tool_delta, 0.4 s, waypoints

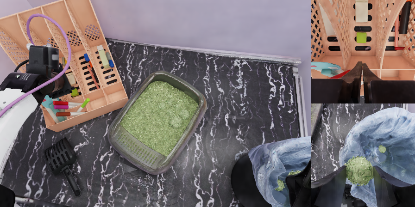R 302 434 -17, 16 77 62, 98 -5 -19, 48. L -318 654 283, -20 85 48, 92 0 38, 0. Camera 775, 0 94 33, 100 0 0

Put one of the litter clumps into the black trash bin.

R477570450491506520457
